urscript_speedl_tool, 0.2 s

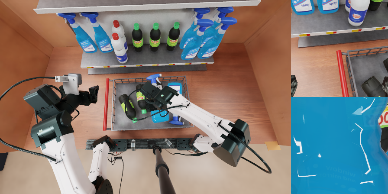R 63 651 159, 2 99 16, 98 -5 17, 88. L -272 482 201, 11 59 80, 99 -2 -12, 92. Camera 792, -1 95 30, 100 1 0

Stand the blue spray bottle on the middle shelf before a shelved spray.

speedl(in_tool([0.003, -0.001, -0.005, 0.00, 0.00, 0.00]), a=5) # right
rq_move(123) # right
speedl(in_tool([0.000, 0.000, 0.000, 0.00, 0.00, 0.00]), a=5) # left
rq_move(0) # left
